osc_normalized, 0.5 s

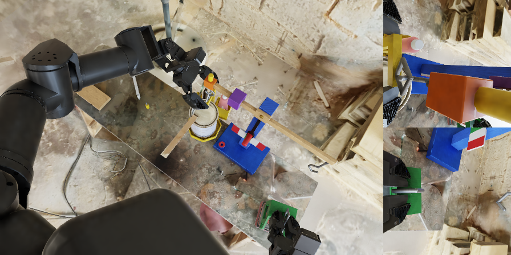R 336 -208 142, 71 19 -68, 25 -97 -2, 12. L 524 196 212, 13 -75 -65, -98 -18 1, 72. Camera 148 18 995, 29 21 -93, 58 -81 0

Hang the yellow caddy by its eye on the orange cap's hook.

[0.000, 0.000, 0.000, 0.000, 0.000, 0.000, 1.00, -0.011, 0.005, -0.033, 0.000, 0.000, 0.000, 0.25]
